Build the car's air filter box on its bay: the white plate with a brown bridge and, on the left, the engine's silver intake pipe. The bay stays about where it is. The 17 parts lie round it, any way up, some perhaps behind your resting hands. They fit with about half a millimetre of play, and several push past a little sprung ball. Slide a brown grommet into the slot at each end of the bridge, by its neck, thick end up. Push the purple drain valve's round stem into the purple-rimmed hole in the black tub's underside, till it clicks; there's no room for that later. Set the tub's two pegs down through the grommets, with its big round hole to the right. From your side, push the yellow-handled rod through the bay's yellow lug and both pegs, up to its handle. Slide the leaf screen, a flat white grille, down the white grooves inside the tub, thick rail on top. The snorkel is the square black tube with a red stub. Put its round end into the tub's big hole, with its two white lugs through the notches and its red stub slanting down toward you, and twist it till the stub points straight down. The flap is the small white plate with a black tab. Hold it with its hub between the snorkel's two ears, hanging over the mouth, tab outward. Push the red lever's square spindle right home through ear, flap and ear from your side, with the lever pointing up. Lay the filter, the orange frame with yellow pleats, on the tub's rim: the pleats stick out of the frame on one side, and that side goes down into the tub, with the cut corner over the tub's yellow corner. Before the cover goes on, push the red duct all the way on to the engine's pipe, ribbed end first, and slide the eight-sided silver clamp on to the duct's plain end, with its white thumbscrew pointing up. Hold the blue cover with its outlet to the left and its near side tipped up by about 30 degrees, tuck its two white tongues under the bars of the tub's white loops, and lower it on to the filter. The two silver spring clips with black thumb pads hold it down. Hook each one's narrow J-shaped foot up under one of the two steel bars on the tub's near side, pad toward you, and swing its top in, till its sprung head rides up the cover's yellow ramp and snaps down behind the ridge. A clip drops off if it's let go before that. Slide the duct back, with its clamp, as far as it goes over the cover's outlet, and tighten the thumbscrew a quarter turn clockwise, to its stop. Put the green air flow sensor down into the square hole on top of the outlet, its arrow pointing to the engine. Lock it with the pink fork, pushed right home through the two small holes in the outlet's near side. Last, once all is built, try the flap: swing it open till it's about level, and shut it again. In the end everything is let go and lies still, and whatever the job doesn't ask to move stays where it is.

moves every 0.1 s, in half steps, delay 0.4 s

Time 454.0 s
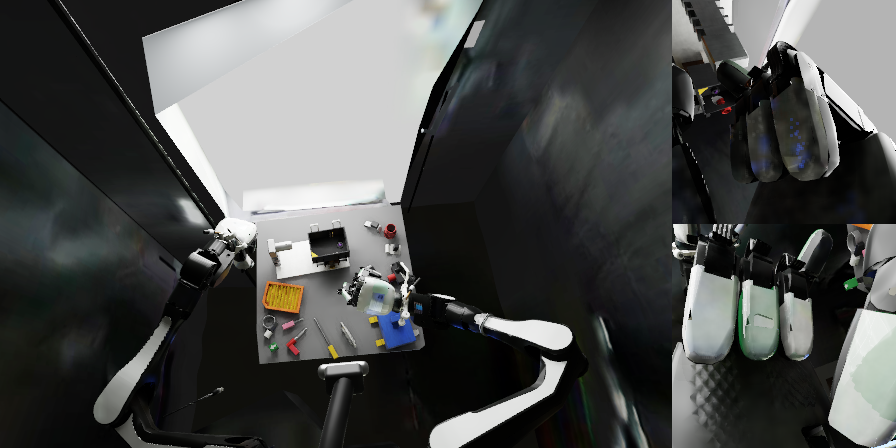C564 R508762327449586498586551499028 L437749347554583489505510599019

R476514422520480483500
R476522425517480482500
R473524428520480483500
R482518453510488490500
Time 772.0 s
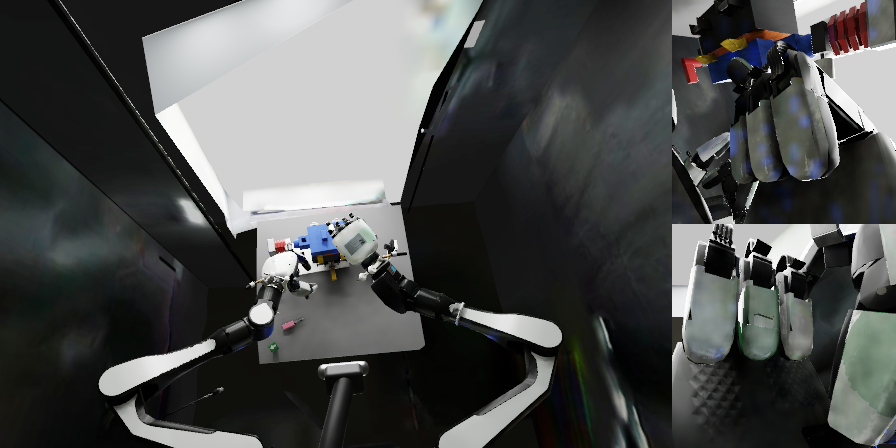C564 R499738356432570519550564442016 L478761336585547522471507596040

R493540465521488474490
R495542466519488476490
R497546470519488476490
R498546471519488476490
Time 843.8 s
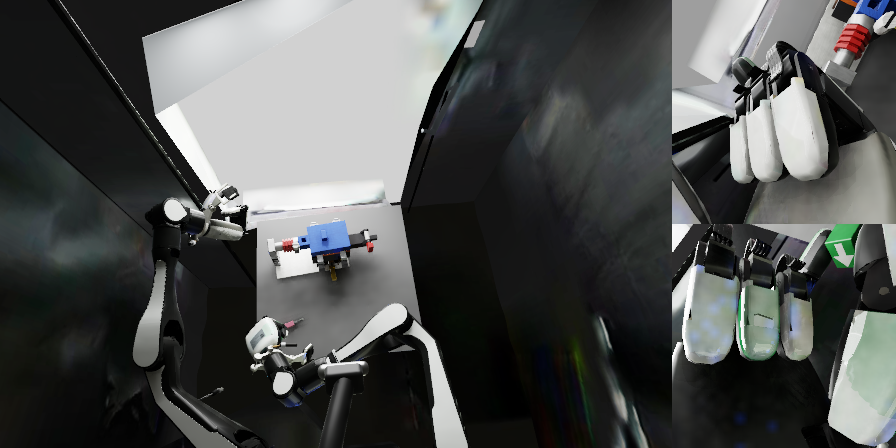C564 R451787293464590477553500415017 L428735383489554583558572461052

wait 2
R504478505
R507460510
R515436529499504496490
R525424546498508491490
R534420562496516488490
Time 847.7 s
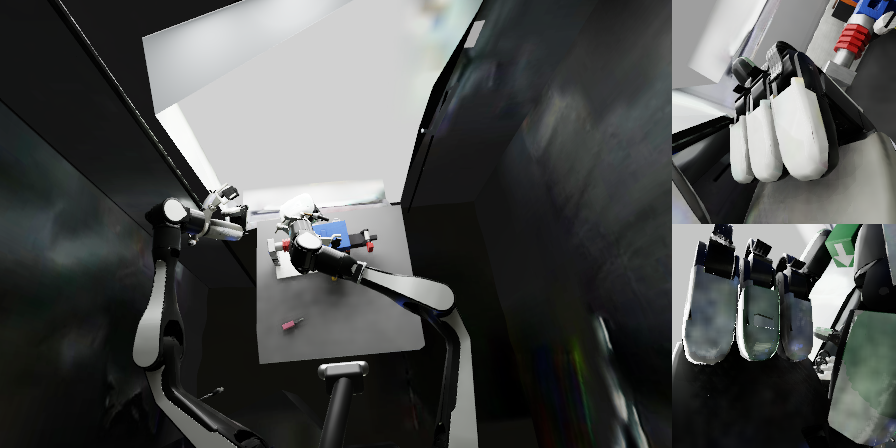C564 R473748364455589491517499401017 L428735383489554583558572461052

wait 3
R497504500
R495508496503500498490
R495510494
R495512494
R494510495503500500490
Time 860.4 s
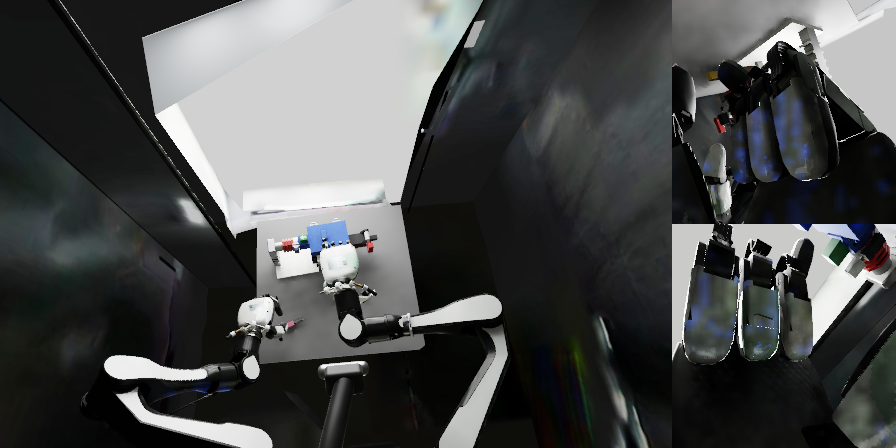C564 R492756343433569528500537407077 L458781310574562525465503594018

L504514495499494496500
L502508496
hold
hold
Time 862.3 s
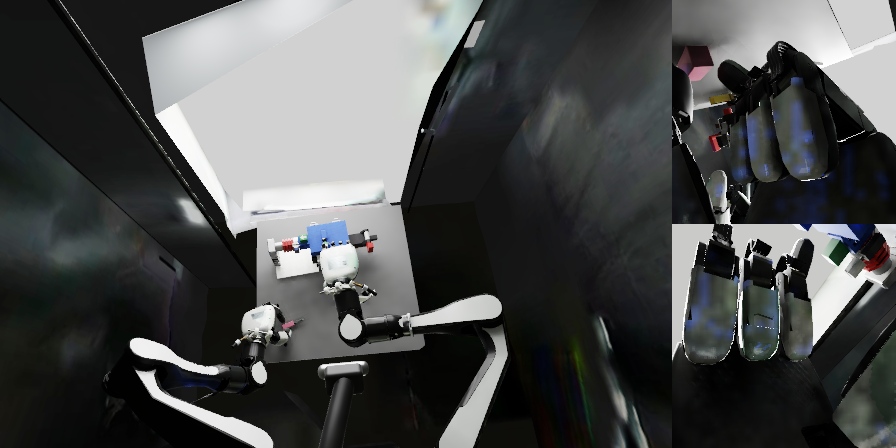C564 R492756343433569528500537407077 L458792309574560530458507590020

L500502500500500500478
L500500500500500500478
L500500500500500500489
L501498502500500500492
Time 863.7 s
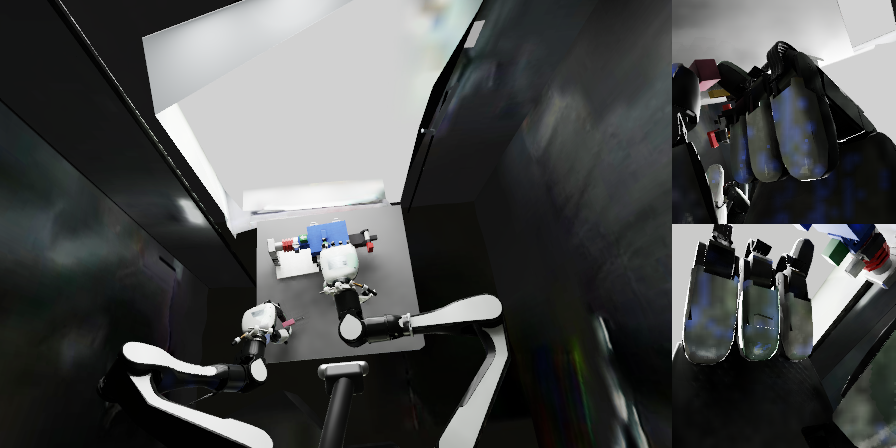C564 R492756343433569528500537407077 L459786310575558530456511589012

L504466519489482476492
L506466518488482474492
L507466520489482473492
L507468520489482473492
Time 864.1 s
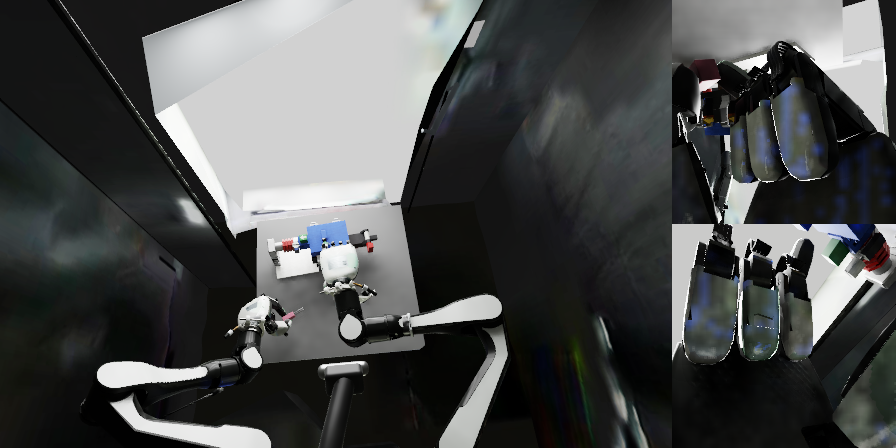C564 R492756343433569528500537407077 L461778312581548535448528581012

L507470520488482474492
L508470521487480472492
L511470524488480471492
L511472524489482473492
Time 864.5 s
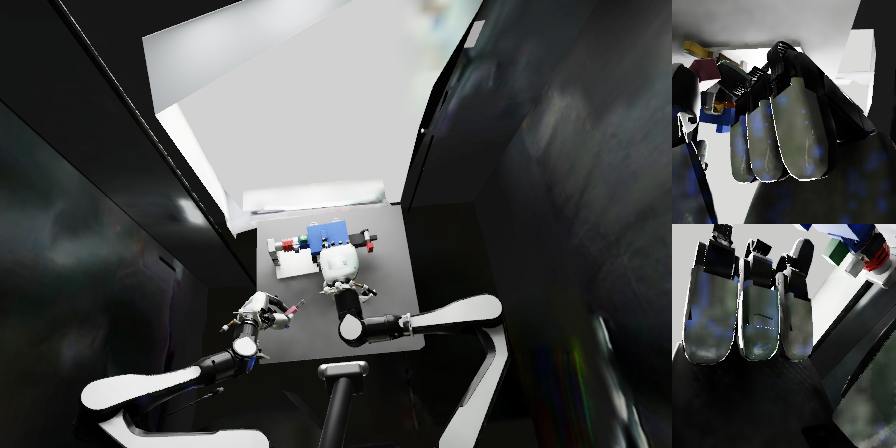C564 R492756343433569528500537407077 L463773315584537541446545570012

L514476522489482473492
L518478521487482472492
L518480521487484472492
L515480526488482471492
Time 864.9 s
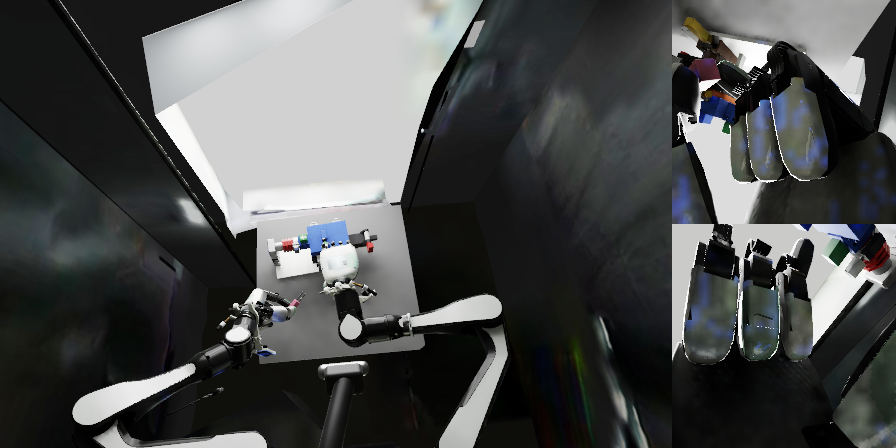C564 R492756343433569528500537407077 L465769317584527548447560559012

L514482525488484474492
L514484525488484474492
L515482526487482472492
L514484525487480472492
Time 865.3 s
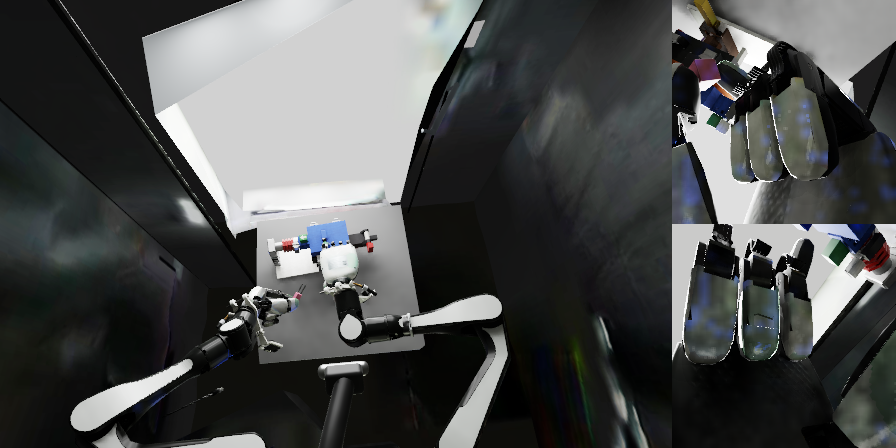C564 R492756343433569528500537407077 L467764322580516558453577544012

L512486526487480472492
L512490526487482472492
L511494527488482474492
L509496526486482475492
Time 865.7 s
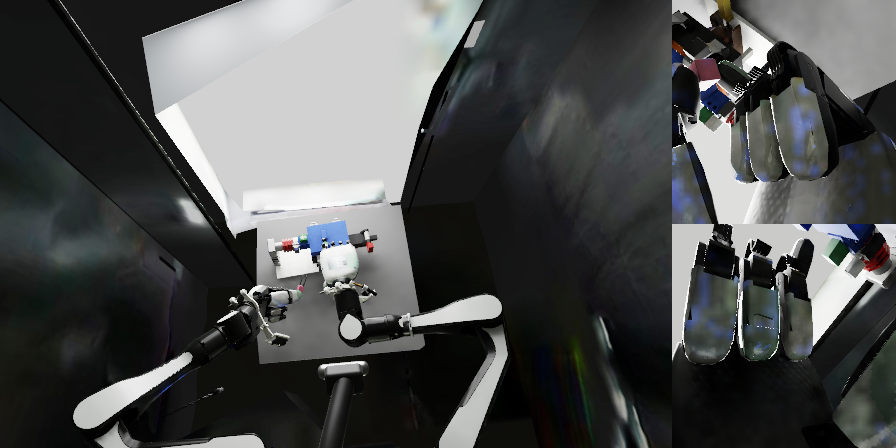C564 R492756343433569528500537407077 L470762325575509565462587532012

L510498523485484474492
L511498524485484474492
L508498527488482474492
L508500527488482474492
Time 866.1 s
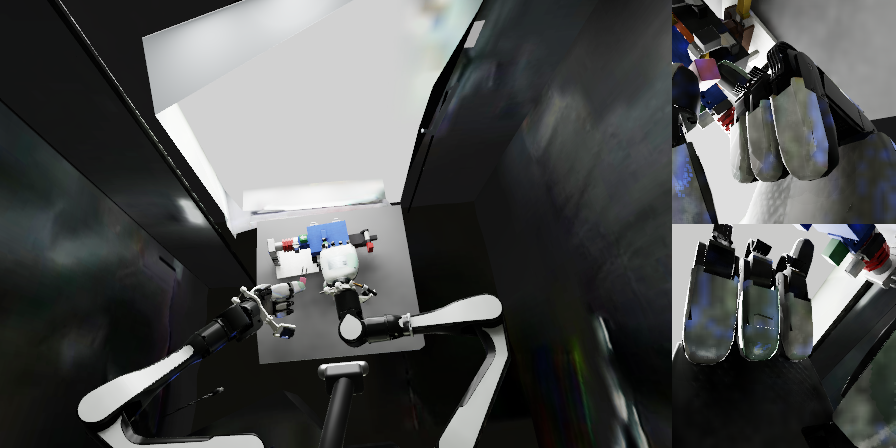C564 R492756343433569528500537407077 L472760330566502575477596517012

L509502526488482474492
L509504528486482475492
L508508527492490483492
L504510525496496491492
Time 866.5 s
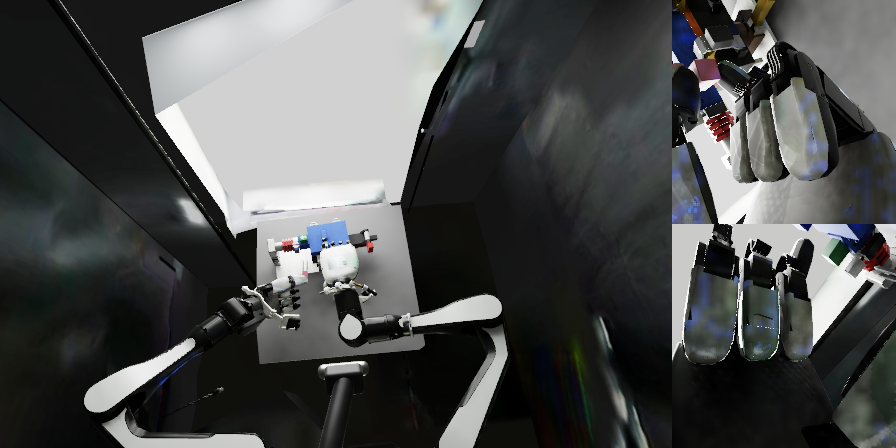C564 R492756343433569528500537407077 L474760334557499582492599506012

L500510520498496494492
L499508518
L502506516500498497492
L502504516499498496492
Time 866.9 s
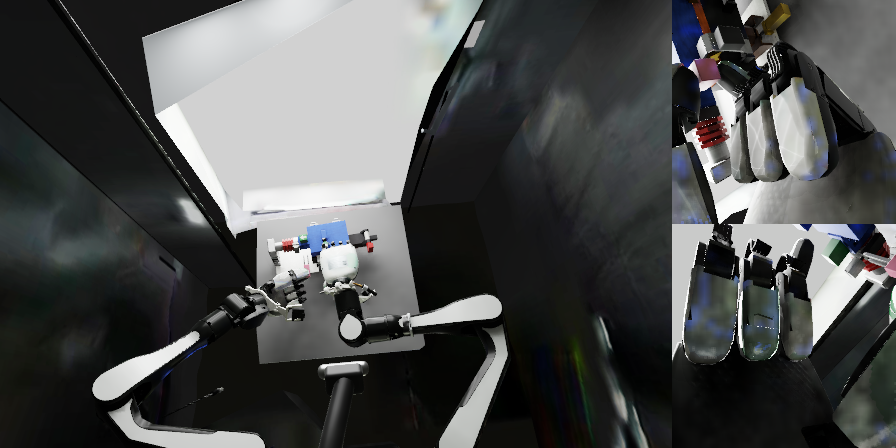C564 R492756343433569528500537407077 L475761339549498587507600498012

L501506514
L500504510
L499498506
L501496502
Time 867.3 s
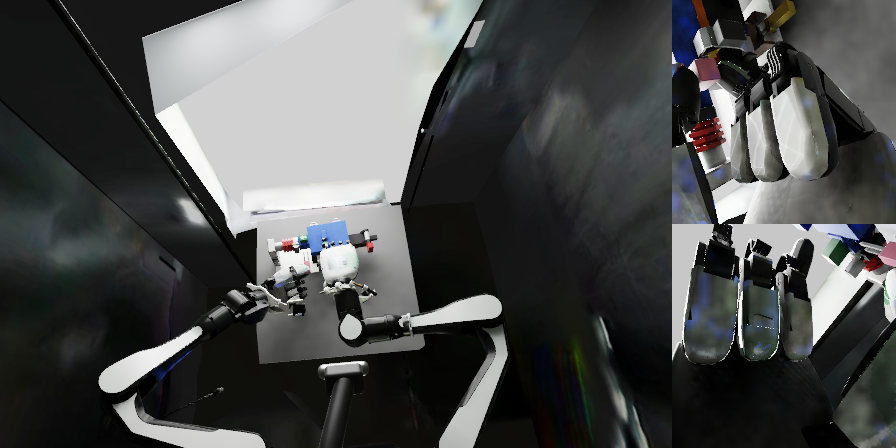C564 R492756343433569528500537407077 L475762342547498588509600497012

hold
hold
hold
L500498507502498499492
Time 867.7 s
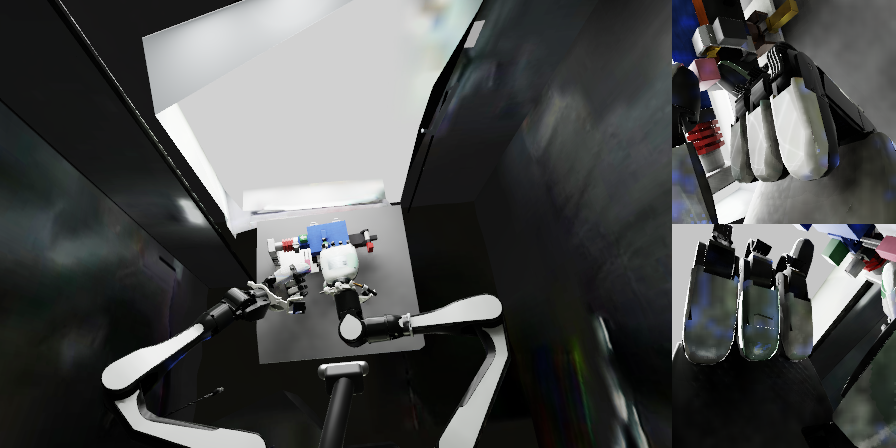C564 R492756343433569528500537407077 L475763343547498588510599497012

L501498512503496500492
L500498513
L501498512504498502492
L499500508
L501500502
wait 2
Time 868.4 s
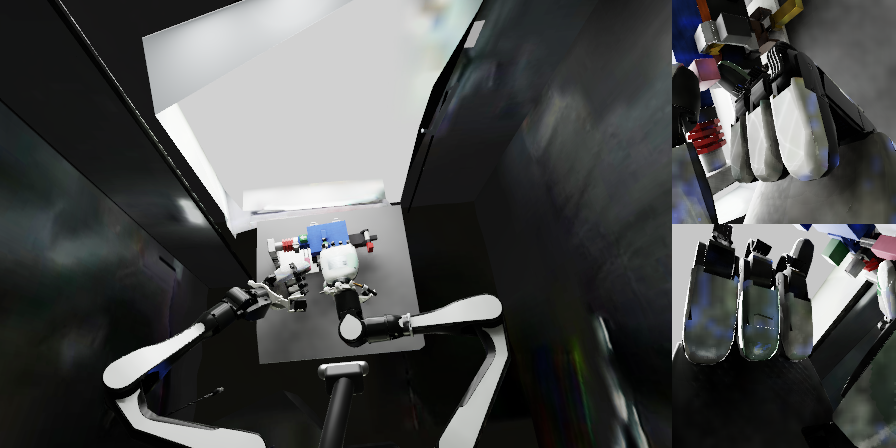C564 R492756343433569528500537407077 L475763345545498589509600498012

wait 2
L501502504
L499502508
L498500514
L498498517
L498498511
L500498507
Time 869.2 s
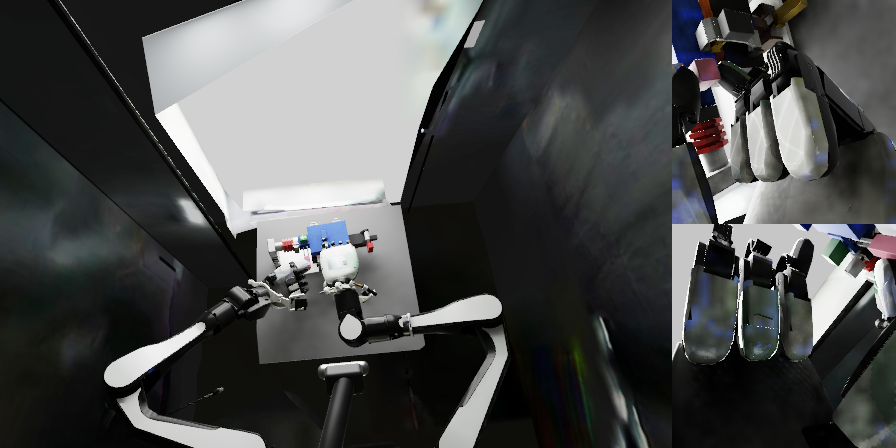C564 R492756343433569528500537407077 L475763346545497589509600499012

hold
hold
hold
hold
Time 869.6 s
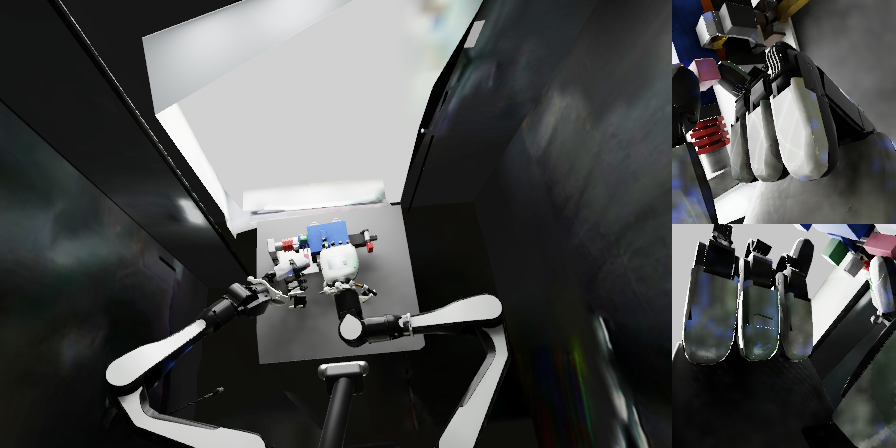C564 R492756343433569528500537407077 L474763348545497589508600499012

L502498506502500499505
L500498510
L500498513
L500498513
L500498507
L498500501
hold
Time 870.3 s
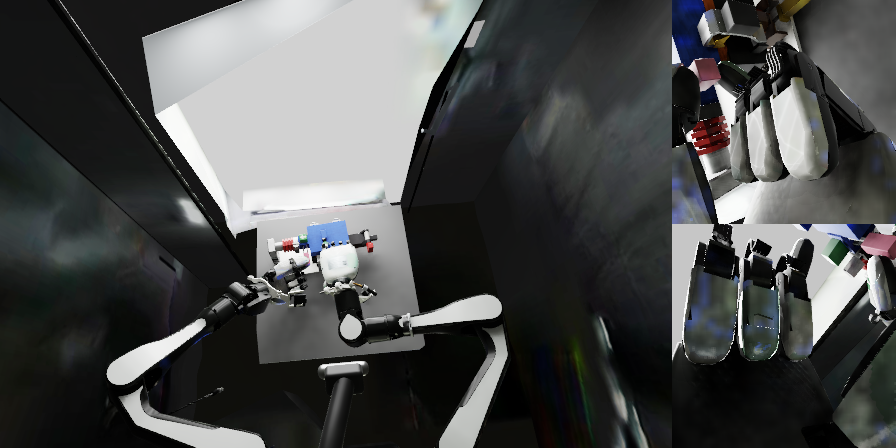C564 R492756343433569528500537407077 L474763349545497589508600499012

hold
hold
hold
L499498506
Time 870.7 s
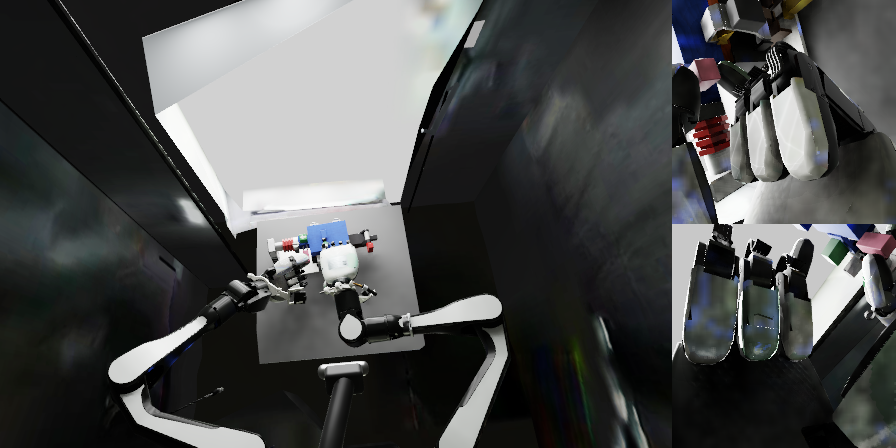C564 R492756343433569528500537407077 L474763350544497589509600499012

L500498513
L501498512
L501498512
L501496512
L501498514
L502498516
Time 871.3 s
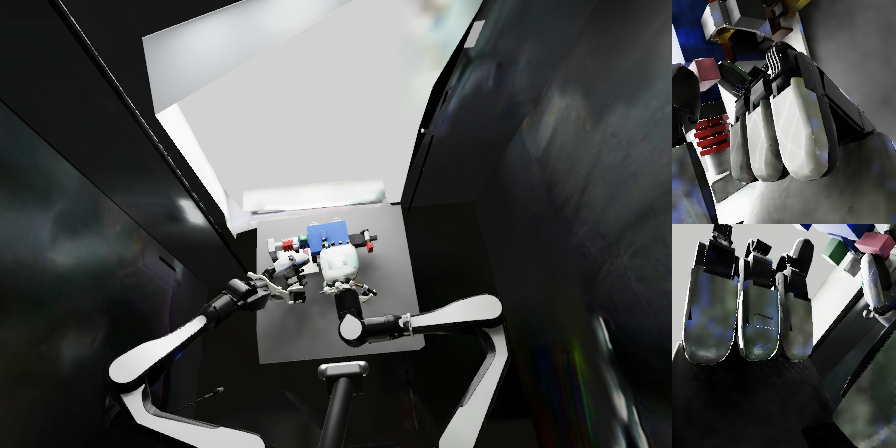C564 R492756343433569528500537407077 L474763351545497589508600499012

L502498516
L500498517
L498498514
L498498511
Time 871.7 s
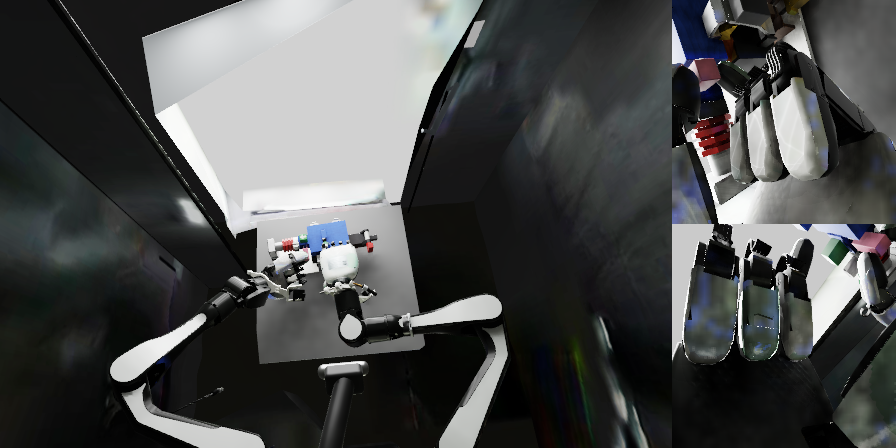C564 R492756343433569528500537407077 L474763352546497589508600499012

L498498507
L496498505
L496498505
L496498505
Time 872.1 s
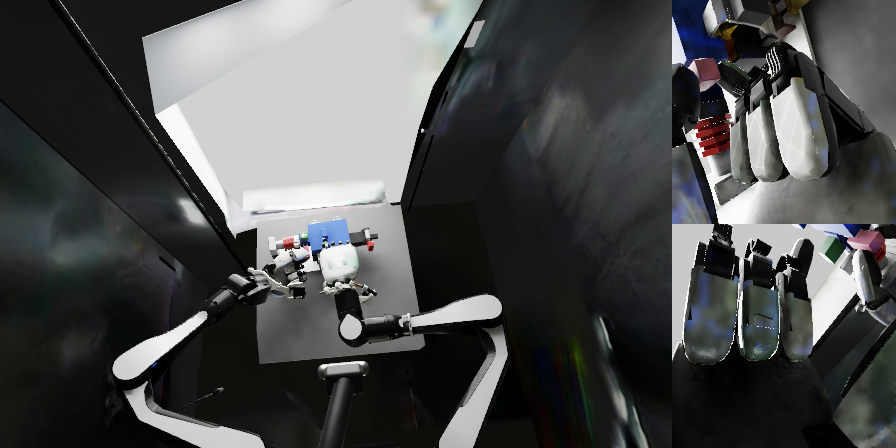C564 R492756343433569528500537407077 L474763354546497589508600499012

L496498505
L496498505
L496498505
L496498505
L498500504
L498498504
L498498504
L498498504
L498498504
L498498504
L497498502
L497500502
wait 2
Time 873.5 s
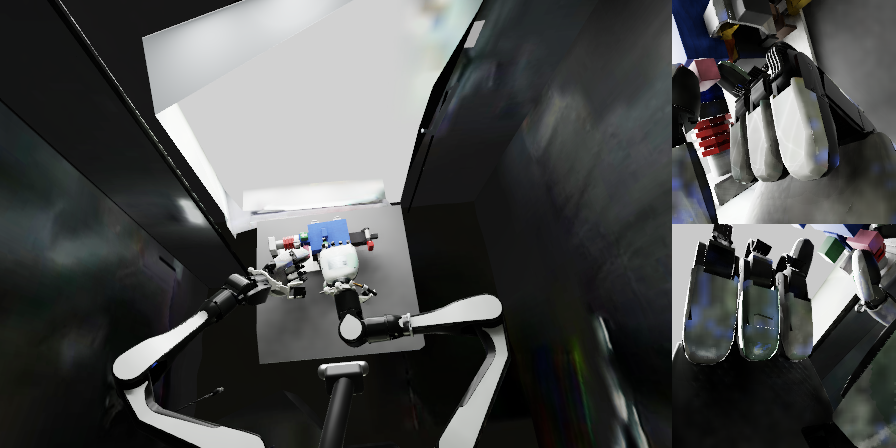C564 R492756343433569528500537407077 L474763354546497589509600499012

R502492529491496494500
R505484556482494489500
R505472579479494488460
R503470580477494490460
R498480557484496495469
R493486548486498498485
R492492539485494494495
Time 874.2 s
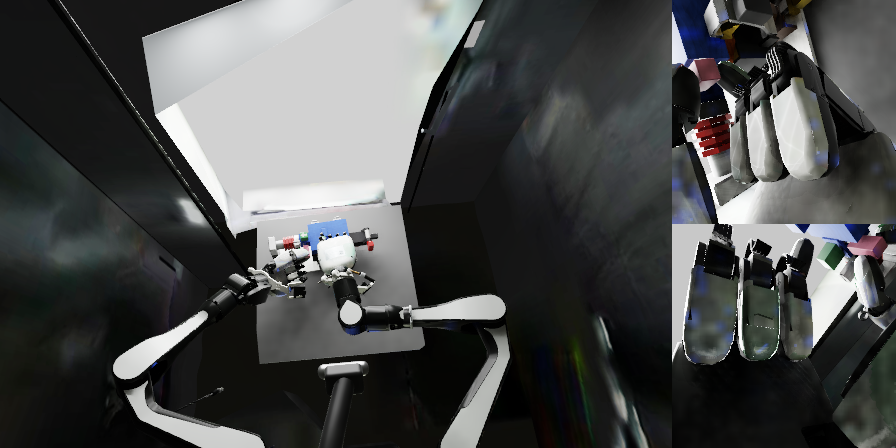C564 R492754351439577517507527404070 L474763354546497589509600499012

R491492537484494495500
R491490532490498497500
R488500521490498497500
R485508514489496496500
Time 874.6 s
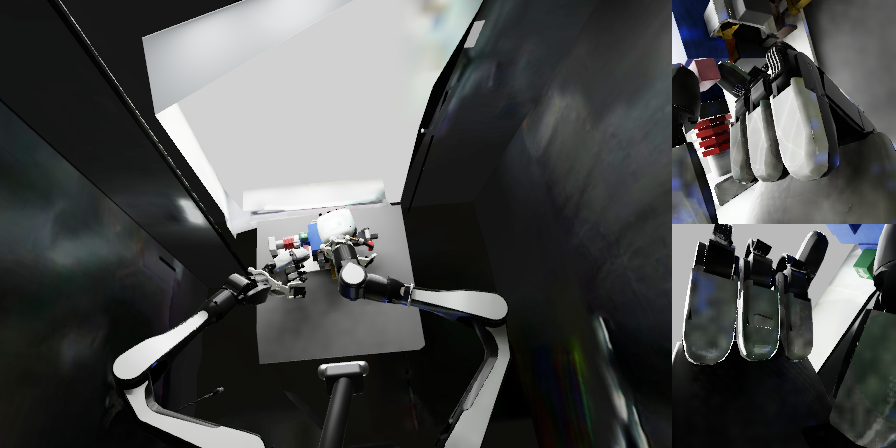C564 R493751361443582506512515402038 L474763354546497589509600499012

R483510510490496497500
R486506511493496498500
R488508511492498496500
R488508511490498497500
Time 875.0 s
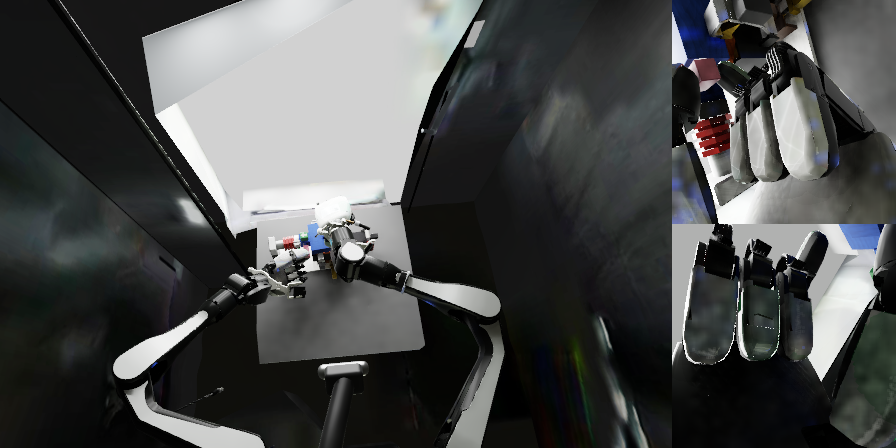C564 R493751366446584500514509401038 L474763354546497589509600499012

R489504508
R492502503
R497502500
hold
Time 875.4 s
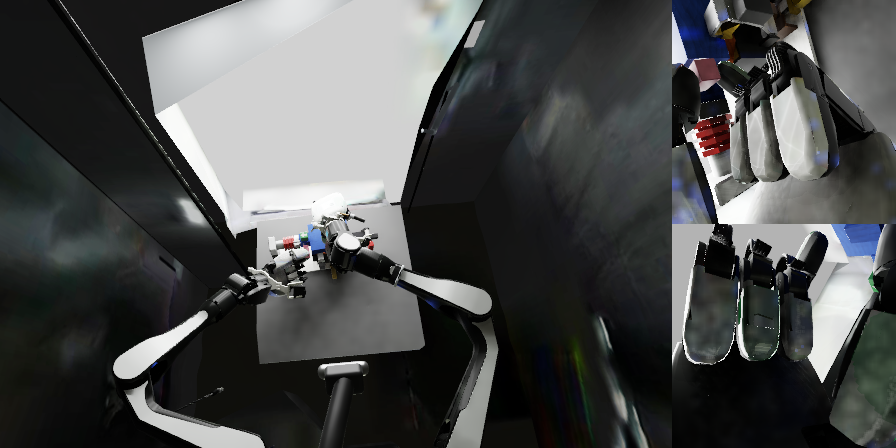C564 R491753368449586493516501401038 L474763354546497589509600499012

hold
hold
hold
R494508499
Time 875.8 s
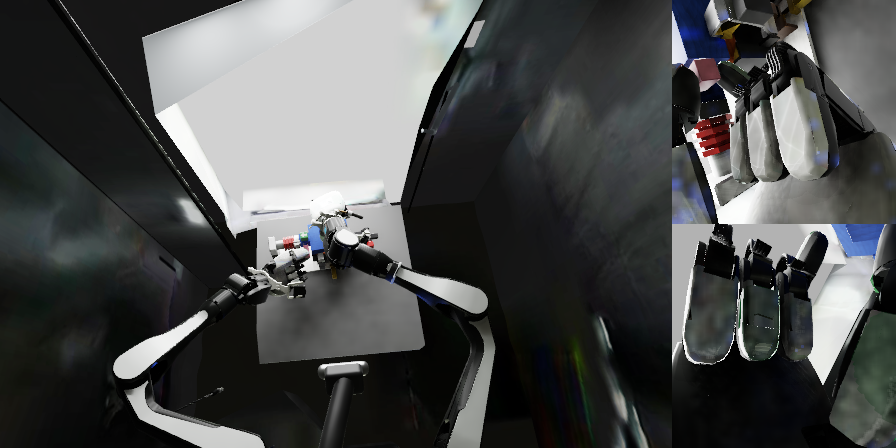C564 R490753369449586492516501401038 L474763354545497589509600499012

R492516499
R489520496
R490518497
R490514497
R492514499
R492514496
R496508498
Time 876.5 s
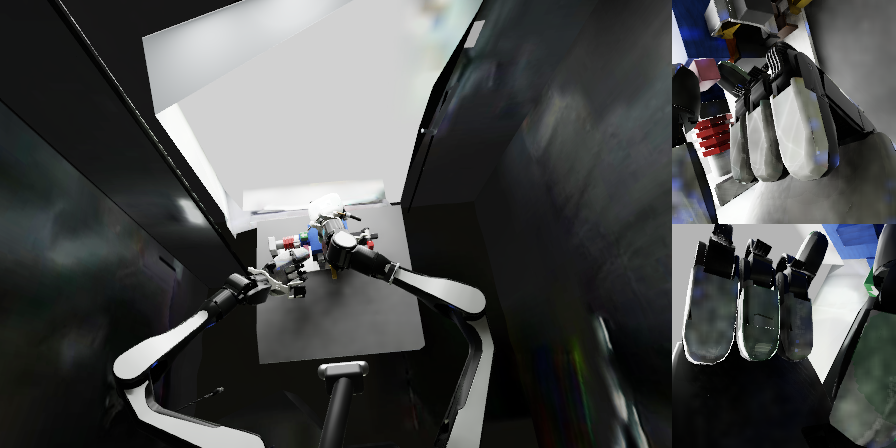C564 R488756368448585492517501401038 L474763354545497589509600499012

hold
R500498500500500497464
R500500500500500497464
R497500500500500500479
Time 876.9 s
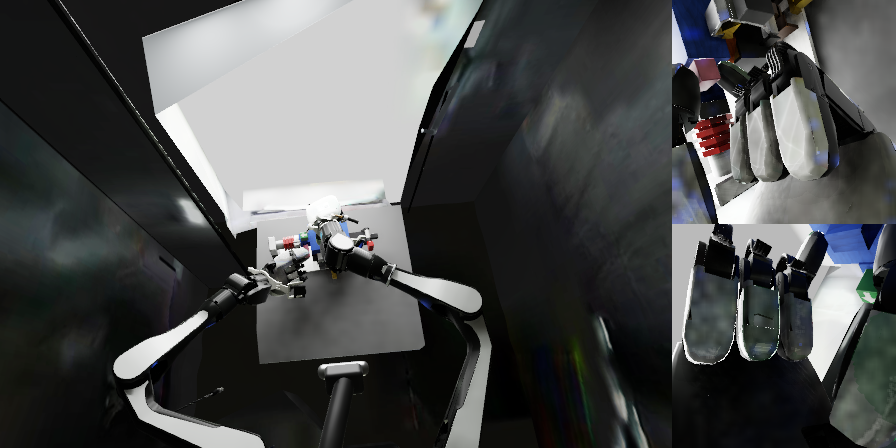C564 R487757368448585492517501401038 L474763354545497589509600499012

R500500500500502500480
R500500500500502500480
hold
hold
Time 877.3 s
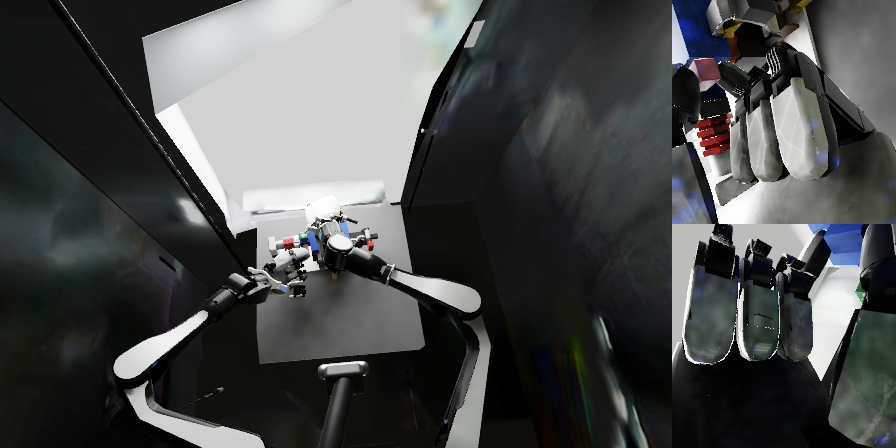C564 R487758368449586492517501401024 L474763355545496589509600499012

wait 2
L504498502500502500490
R499502498 L504498505
R502500499 L502498509
R504500499 L498498511
R504500499 L498498511
R503500498 L498498511
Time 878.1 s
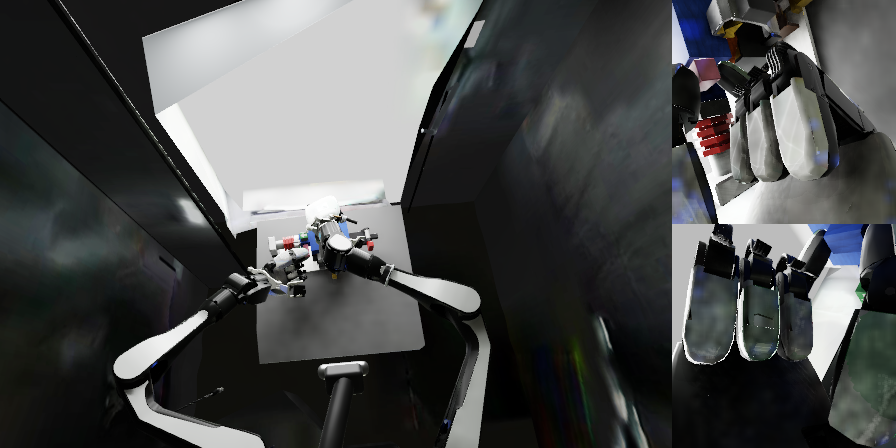C564 R487758368449586492516501401024 L474763355545497589509600499012

R504500495 L497498510
R504500495 L498498511
R504500495 L498498511
R502500496 L497498510
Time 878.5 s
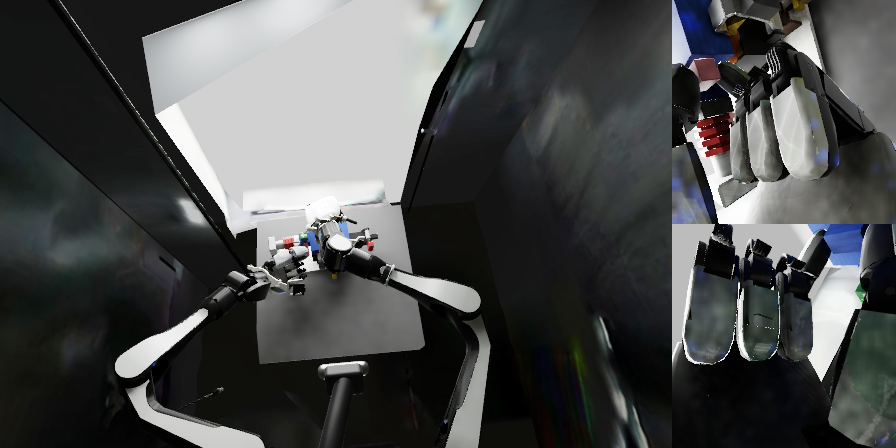C564 R487758368449586493516501401024 L474763356546497589508600499012

R499502496 L494498505
R496502495 L491500502500494500492
R498502497 L492500503
R500502497 L497498502
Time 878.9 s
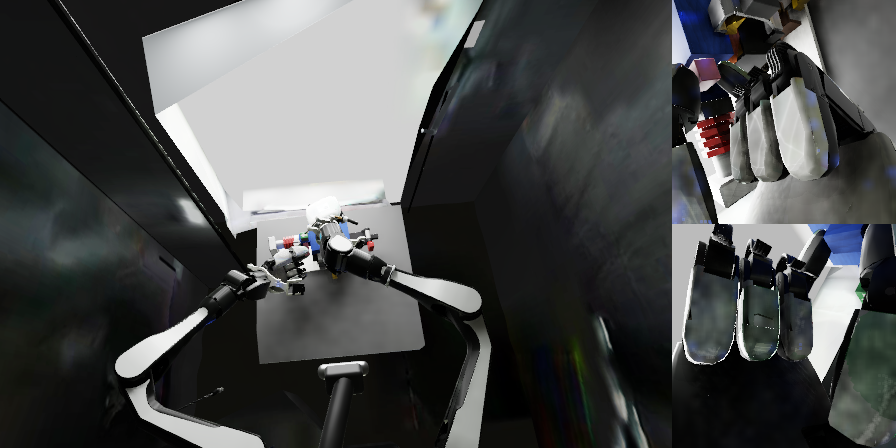C564 R487758368449586493516502401024 L474763356547497588508600499012

L497498502
R500502497
R500502497
hold
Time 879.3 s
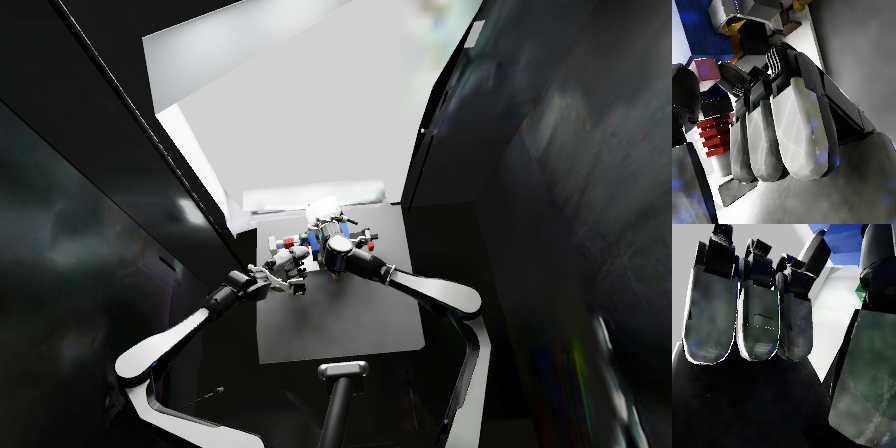C564 R487758368449586493516501401024 L474763356545497589508600499012

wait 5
R500500497499498498522 L501500502500500497520
R500500497497498500522 L501500502500500497520
R499500498498500501518 L497500502500500500516
R500500503501502502510 L499500498500500503509
R500500503501500502507 L500502497498502501507
R500500503501500502506 L502502496498504501505
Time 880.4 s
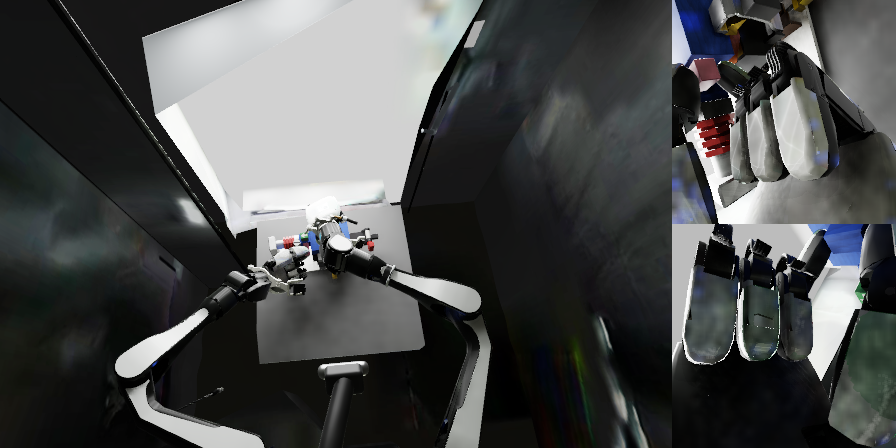C564 R487757367450586492517501401027 L474763356545496589509600499014

R500500503501500502505 L500504497498502501505
R500500503503500500505 L500504497
R504488505503500500505 L497504482
R510480507503500500505 L491504472
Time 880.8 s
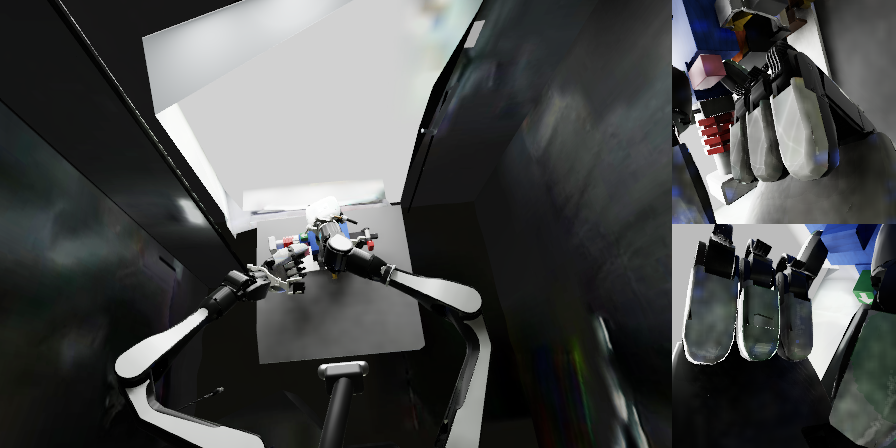C564 R487757367450586492516500401035 L473762357545496589510600500021

R513476508 L489504468
R512480509 L492504479
R510484507 L494502482
R508486507 L496502481
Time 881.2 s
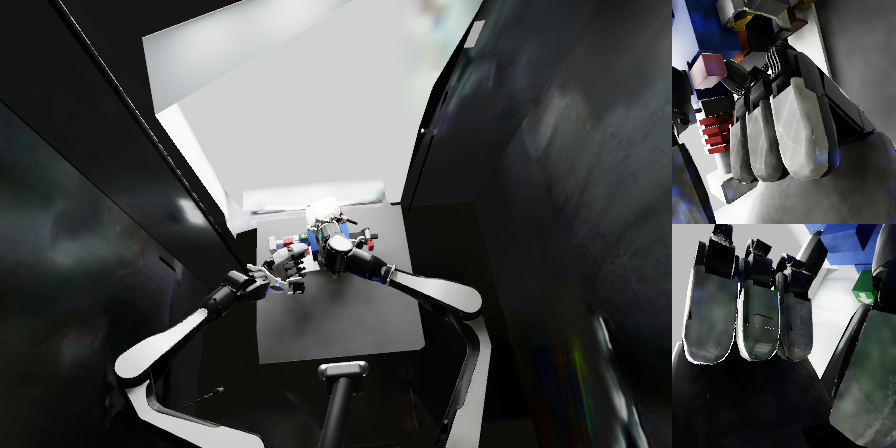C564 R488757367450586491517500401036 L473762356545495589510600500022

R509484508 L496504478
R510482510 L494504479
R510482510 L494502479
R507486510 L495502484
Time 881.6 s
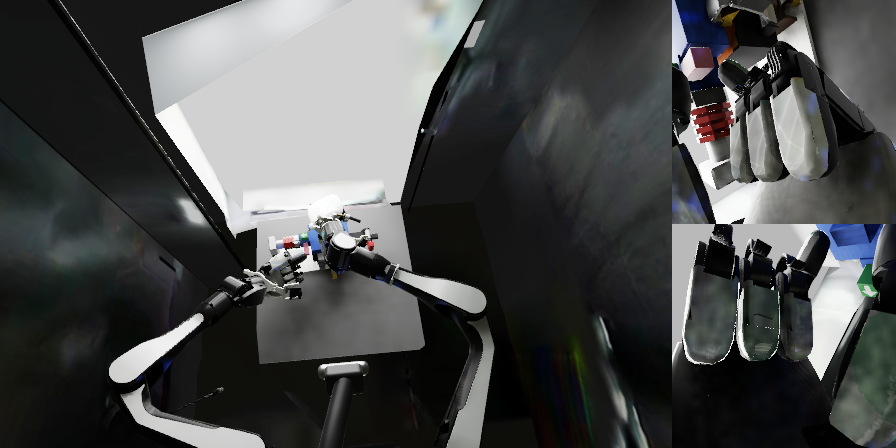C564 R489754367450586491517500401036 L471763353544496590510600500022

R503492508 L499502488
R502496506 L501502494
R500496507 L504502495
R502496509 L504502495
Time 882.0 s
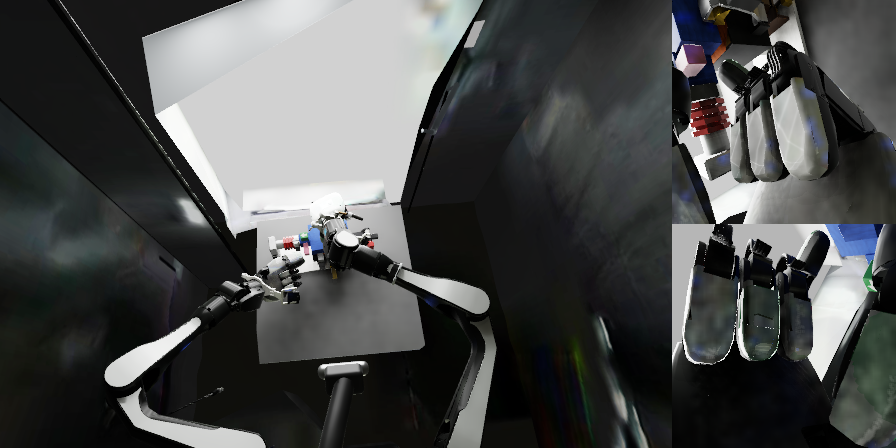C564 R491752367450586491517500401036 L470763350544496589510600500022

R502496509 L504502495
R500496507 L504502495
R500496507 L504502495
R500496507 L502502496
R502498506 L500502497
R501498504
hold
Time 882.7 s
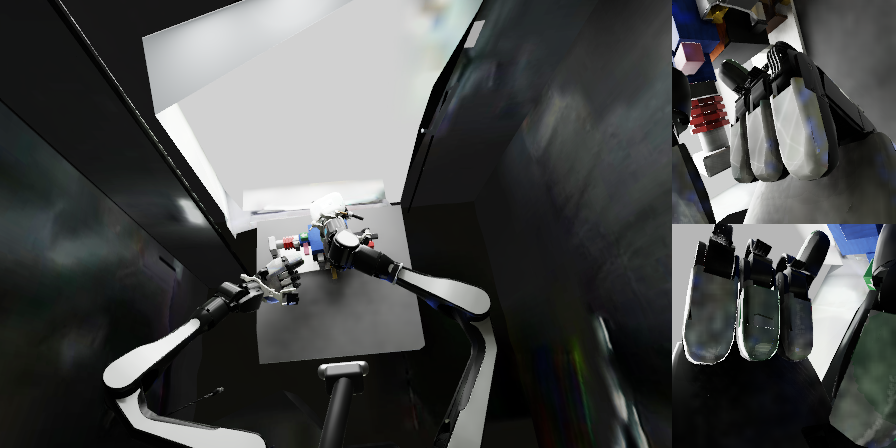C564 R491752367450586491517500401036 L470763349544496589509600500022

hold
R506496501506488495500 L488494474
R512494499513476490500 L477488452
R513492498516472491500 L465472441500500500534
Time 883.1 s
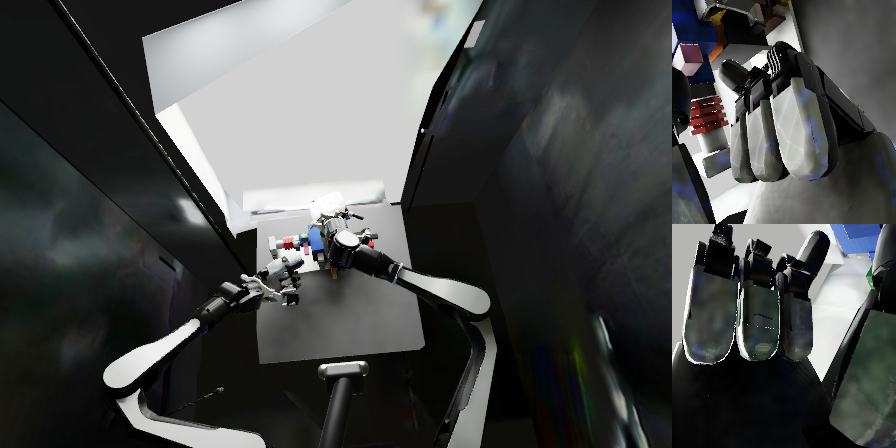C564 R491752367450586492517500401036 L470763349545496589509600500022

R515494496514474492500 L462460443500498500534
R513496498511482494500 L467462460500496500526
R513498498511484494500 L467460460501498502515
R515498496513480490500 L467456453501500502510
R512498496510482493500 L470462457500498500507
